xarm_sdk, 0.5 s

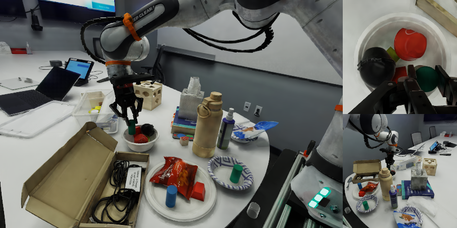R 591 238 113, -38 0 -92, 12 99 -5, 30. Camera 81 547 444, 62 -65 -44, -69 -72 8
arm.set_servo_cartesian([591.1, 238.3, 112.9, -177.2, -22.5, 172.0])
arm.set_gripper_position(289)

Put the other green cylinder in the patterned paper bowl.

arm.set_servo_cartesian([558.4, 233.6, 158.9, -176.7, -22.5, 172.2])
arm.set_gripper_position(6)
